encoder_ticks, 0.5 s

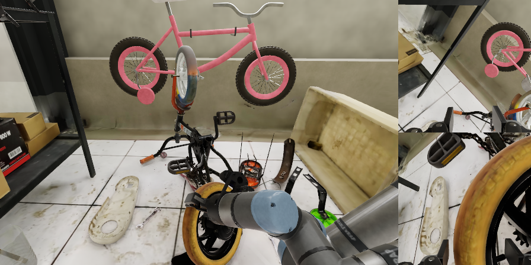R joints -3 -46 -155 -34 49 97, 323 -79 214, 67 39 -63, -14 -77 -63, 66. L joints -69 -66 -75 -74 75 -29, 444 283 737, 84 4 -55, 38 -76 52, 48. Camera -127 -11 705, 88 -15 -45, -17 -99 0
2013,1522,281,1663,2611,3150,66,1261,1298,1199,1204,2899,1722,48

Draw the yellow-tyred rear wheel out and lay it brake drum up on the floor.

1961,1419,273,1806,2640,3098,66,1261,1298,1199,1204,2899,1722,48
